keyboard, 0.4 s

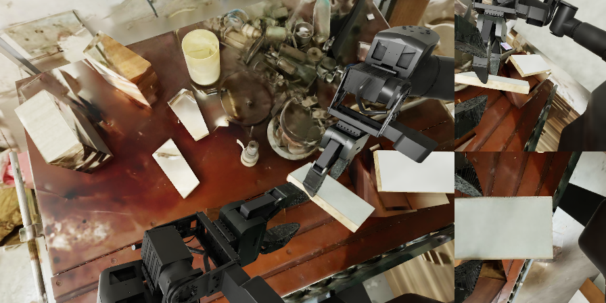R 203 577 57, -16 75 -64, -74 -52 -43, 86. L 132 471 12, 82 51 26, -15 63 -76, 59. Camera 765, 0 97 25, 100 0 0

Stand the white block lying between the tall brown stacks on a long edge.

R> a13 r20 s2 k8 e6 j1 x41 L> d18 f8 w3 i3 e6 j2 x9
